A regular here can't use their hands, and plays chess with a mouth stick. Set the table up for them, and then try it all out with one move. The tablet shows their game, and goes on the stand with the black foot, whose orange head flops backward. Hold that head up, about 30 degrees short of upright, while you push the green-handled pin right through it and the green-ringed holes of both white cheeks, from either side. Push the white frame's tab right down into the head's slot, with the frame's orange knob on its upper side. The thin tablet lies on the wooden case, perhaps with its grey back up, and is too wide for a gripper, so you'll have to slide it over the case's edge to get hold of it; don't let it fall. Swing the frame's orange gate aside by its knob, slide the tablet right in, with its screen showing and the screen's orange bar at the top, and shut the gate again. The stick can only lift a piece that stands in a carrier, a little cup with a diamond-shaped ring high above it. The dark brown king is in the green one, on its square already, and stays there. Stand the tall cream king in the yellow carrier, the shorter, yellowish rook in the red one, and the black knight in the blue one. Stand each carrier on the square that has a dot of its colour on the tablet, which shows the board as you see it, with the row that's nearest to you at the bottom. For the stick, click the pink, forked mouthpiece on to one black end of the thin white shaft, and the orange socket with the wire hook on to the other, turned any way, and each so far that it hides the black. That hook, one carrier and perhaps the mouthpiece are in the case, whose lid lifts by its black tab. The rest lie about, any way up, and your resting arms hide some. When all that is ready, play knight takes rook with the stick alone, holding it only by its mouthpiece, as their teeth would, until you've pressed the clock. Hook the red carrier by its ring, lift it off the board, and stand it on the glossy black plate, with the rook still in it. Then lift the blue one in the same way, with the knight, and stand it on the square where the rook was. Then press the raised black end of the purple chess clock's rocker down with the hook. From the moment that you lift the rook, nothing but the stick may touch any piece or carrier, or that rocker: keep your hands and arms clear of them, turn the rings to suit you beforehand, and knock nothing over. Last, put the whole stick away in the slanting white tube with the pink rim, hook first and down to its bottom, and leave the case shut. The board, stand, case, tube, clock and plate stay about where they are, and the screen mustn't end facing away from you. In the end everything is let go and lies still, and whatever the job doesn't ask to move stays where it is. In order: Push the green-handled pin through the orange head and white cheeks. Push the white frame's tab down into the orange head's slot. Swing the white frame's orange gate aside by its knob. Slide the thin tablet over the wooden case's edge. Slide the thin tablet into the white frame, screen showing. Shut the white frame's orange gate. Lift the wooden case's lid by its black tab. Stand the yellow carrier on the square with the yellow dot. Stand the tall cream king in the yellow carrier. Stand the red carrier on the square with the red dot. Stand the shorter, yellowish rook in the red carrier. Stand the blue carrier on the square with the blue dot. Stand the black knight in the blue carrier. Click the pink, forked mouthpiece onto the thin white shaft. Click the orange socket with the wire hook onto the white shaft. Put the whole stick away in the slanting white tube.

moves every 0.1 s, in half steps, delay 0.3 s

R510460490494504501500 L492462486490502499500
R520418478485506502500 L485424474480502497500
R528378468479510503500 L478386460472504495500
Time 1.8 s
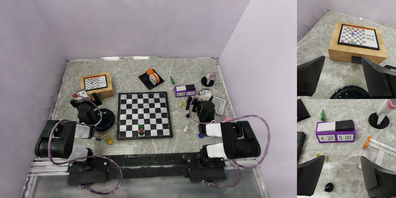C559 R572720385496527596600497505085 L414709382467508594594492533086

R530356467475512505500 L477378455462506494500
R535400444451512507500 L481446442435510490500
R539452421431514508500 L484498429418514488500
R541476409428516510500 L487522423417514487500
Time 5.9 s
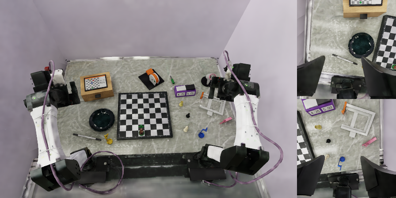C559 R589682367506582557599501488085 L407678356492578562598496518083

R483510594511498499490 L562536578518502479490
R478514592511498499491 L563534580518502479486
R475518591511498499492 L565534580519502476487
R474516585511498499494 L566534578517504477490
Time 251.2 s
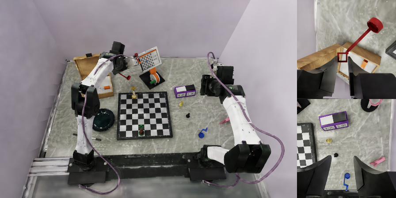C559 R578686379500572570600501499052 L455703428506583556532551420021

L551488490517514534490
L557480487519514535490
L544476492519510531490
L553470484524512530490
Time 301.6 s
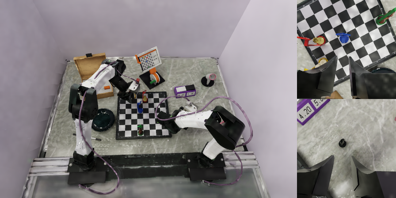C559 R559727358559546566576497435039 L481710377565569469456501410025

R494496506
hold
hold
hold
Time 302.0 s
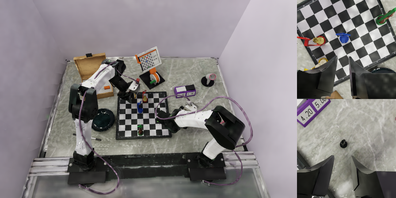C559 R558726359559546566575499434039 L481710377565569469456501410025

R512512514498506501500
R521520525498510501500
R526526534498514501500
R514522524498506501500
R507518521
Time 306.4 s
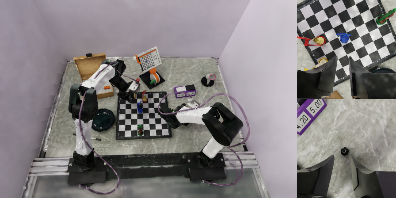C559 R562729363563547562570500429039 L481710377565569469456501410025

R489494483
R487494484
R490496485
R492498490
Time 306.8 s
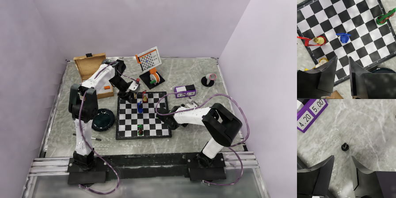C559 R559726361563546562570501428039 L481710377565569469456501410025

R496500493
R498502497
R498502497
R496502497
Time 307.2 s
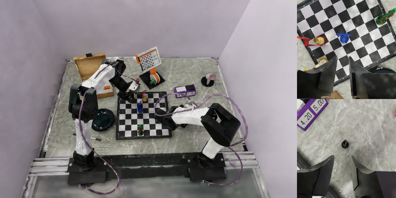C559 R558725360563546562570502428039 L481710377565569469456501410025

R496502497
hold
hold
hold
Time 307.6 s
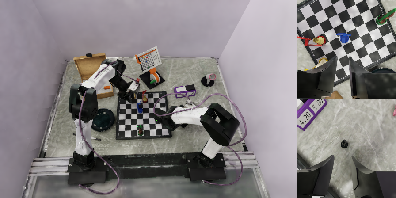C559 R558726359564546561569500428039 L481710377565569469456501410025

hold
R515510515
R528518526
R536524532
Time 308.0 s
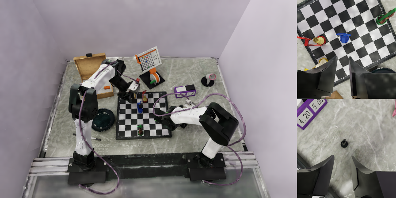C559 R558726359564546561570499428039 L481710377565569469456501410025

R534520524
R523512524
R515506526506496503500
R518506524506496503500
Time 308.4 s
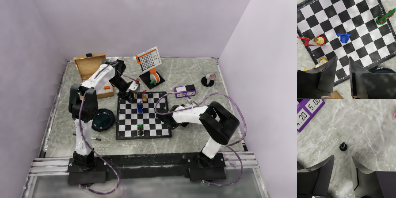C559 R561729361565547559568498427039 L481710377565569469456501410025

R518502520507498501500
R514500517506496499500
R511500517507496501500
R518502515506498499500
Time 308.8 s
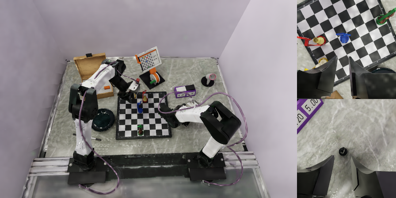C559 R563731364565548559569497427039 L481710377565569469456501410025

R520502516
R520500516
R516498512506498499500
R513496507
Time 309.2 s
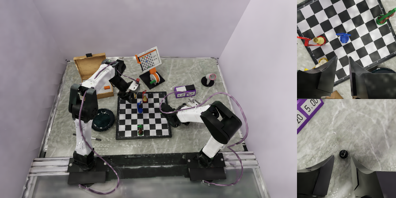C559 R564732365564548560569498428039 L481710377565569469456501410025

R510494506
R510492506
R511492503
R513492502
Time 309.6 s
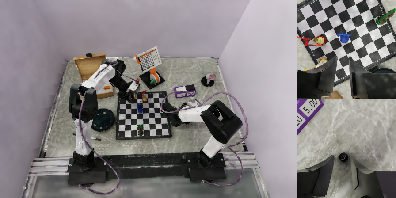C559 R565733367564548560570498428039 L481710377565569469456501410025

R511492503504500500461
R505492504504500500461
R503494505504500500474
R501498502503500498494
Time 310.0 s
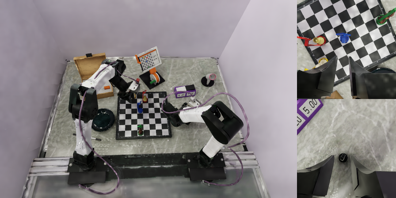C559 R566733367563548561570498429033 L481710377565569469456501410025

R503498501501500497494
R502498499501502497494
hold
hold
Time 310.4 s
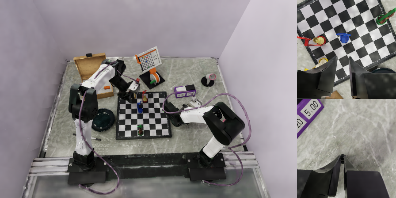C559 R566733367563547562570500429007 L481710377565569469456501410025

hold
hold
hold
hold
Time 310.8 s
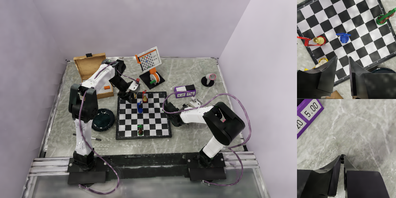C559 R567732367564546562570499429007 L481710377565569469456501410025

R497500504
R496500505
R496500505
R497500502
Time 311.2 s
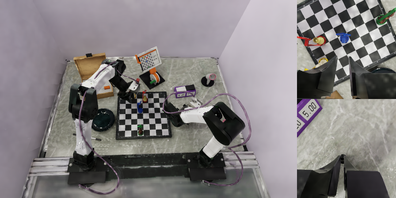C559 R567732367564546561569499428007 L481710377565569469456501410025

hold
hold
hold
R500486500 L482490496498486505500
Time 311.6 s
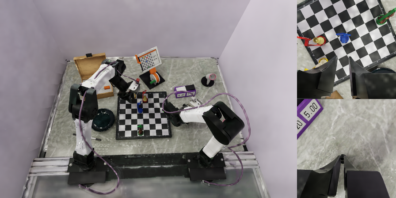C559 R567732367564546561569499428007 L481710377565569469456501410025

R500472500 L464478493500474512500
R489448501497492504494 L447466491498462517500
R478426501495486507494 L435450490501456522500
R458434498487476514494 L431442495505452525500
R444458494476466518494 L429452491503452526500
R433492487465456519494 L428462490501450527500
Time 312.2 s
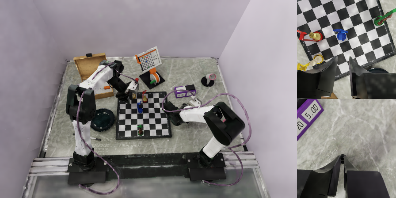C559 R566729368564546561570498428007 L477709376566570473466497406025

R428508481461450520494 L427468492500448525500
R419506486466446521494 L427468492500446525500
R409498493472442527494 L427464492502446524500
R405494498479440528494 L445474496502460520500
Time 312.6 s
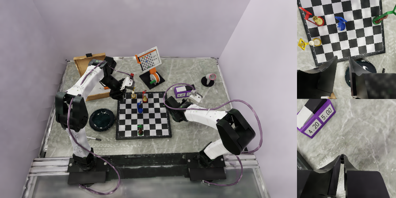C559 R561721368554554564577499436007 L469700374564576487486495401025

R404490501482438529494 L462486501502474515500
R406488504488438527494 L476500502501486511500
R406488504490436528494 L481504503501490511500
R406486504495434528494 L483504503502492508500
